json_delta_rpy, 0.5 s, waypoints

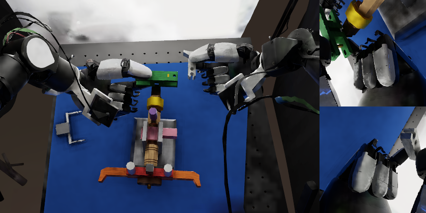R 585 -64 96, 69 72 -1, -4 5 100, 11, tips 47 92 64, 49 54 69, 27 75 4, 40 74 -11, 54 71 -26. L 528 36 115, 59 -81 3, 1 -3 -100, 25, tips 30 -100 71, 28 -51 74, 13 -73 13, 26 -76 -3, 41 -77 -15. Camera 174 17 684, 46 -1 -89, -2 -100 0

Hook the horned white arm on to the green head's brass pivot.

{"right": {"position": {"x": -0.3, "y": 0.9, "z": -0.2}, "rotation": {"roll": 0.0, "pitch": 0.0, "yaw": 0.1}, "grip": 0.00, "thumb": {"thumb_x": 0.0, "thumb_y": 0.1, "thumb_z": 0.0}, "index": {"index_x": 0.0, "index_y": -0.1, "index_z": 0.0}}, "left": {"position": {"x": 0.8, "y": 0.9, "z": -3.8}, "rotation": {"roll": 0.6, "pitch": 0.5, "yaw": 0.5}, "grip": 0.00, "thumb": {"thumb_x": 0.0, "thumb_y": -0.1, "thumb_z": 0.0}, "middle": {"middle_x": 0.0, "middle_y": 0.0, "middle_z": -0.1}}}
